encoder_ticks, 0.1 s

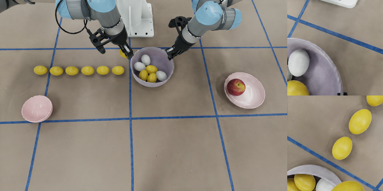R joints 25 -53 104 -88 115 135, 327 -22 126, -9 21 -97, -86 -51 -3, 55. L joints -28 -105 -108 -113 -119 81, 313 193 69, -11 -26 -96, -40 89 -19, 6. Camera 851 -3 802, -42 6 -91, 5 100 5
2328,1451,3228,1045,3353,3588,55,1727,857,815,761,693,2974,6

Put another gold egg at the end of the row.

2365,1296,3336,1056,3360,3495,15,1727,857,815,761,693,2974,0
